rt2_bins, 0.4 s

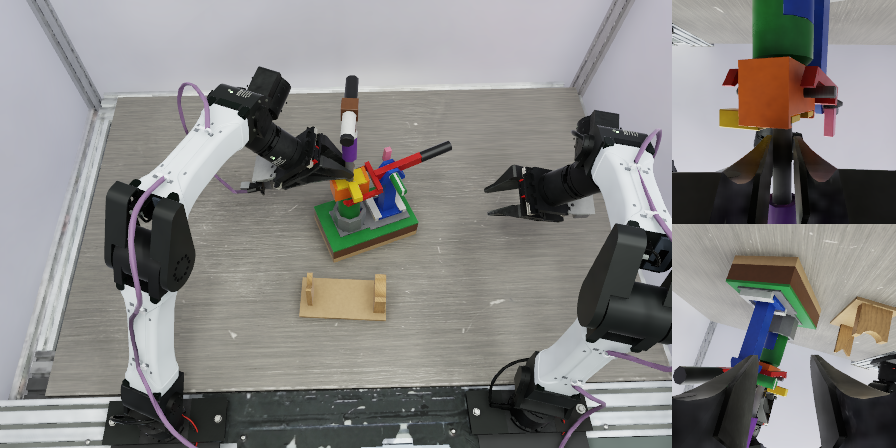R 327 -272 160, 24 47 -85, -96 1 -27, 39. L 369 -5 203, -8 -70 -71, 99 -10 -1, 14. Camera -182 16 959, 51 -1 -86, -3 -100 -1

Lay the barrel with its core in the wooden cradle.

0 128 128 128 128 128 128 142 125 126 143 130 126 127 255
